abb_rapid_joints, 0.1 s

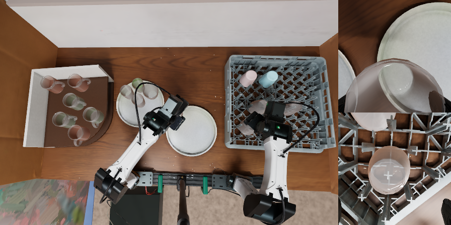R joints -12 81 67 -63 7 29, 269 -340 171, 18 -17 -97, -70 -72 0, 87. L joints -34 92 79 -55 3 4, 308 38 186, 29 -23 -93, -62 -78 0, 63. Camera 146 7 1042, 20 7 -98, 3 -100 -6
T_ROB_R: MoveAbsJ [-12.5,80.9,66.8,-63.0,7.3,29.1], vmax, fine, tool0;
T_ROB_R: g_MoveTo 86.7;
T_ROB_L: MoveAbsJ [-34.2,92.2,78.5,-54.9,3.0,3.6], vmax, fine, tool0;
T_ROB_L: g_MoveTo 62.6;

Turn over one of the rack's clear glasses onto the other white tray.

T_ROB_R: MoveAbsJ [-12.7,82.4,64.2,-59.2,7.2,28.7], vmax, fine, tool0;
T_ROB_R: g_MoveTo 87.9;
T_ROB_L: MoveAbsJ [-34.1,91.8,74.0,-49.9,2.9,3.7], vmax, fine, tool0;
T_ROB_L: g_MoveTo 52.3;
